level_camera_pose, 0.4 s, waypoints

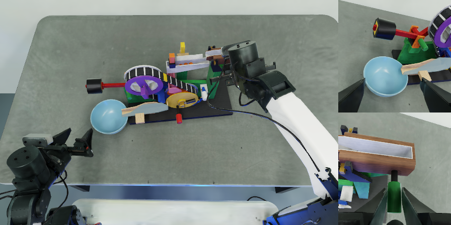R 193 603 425, 8 69 72, 97 -22 10, 17. L -260 650 246, 26 44 86, 95 -29 -13, 69. Camera 851, -1 90 43, 100 1 0
R548651356508569572597478510017 L435662311526544586595471487069

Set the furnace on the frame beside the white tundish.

R548651356508570571597478510030 L435662311526544586595471486070
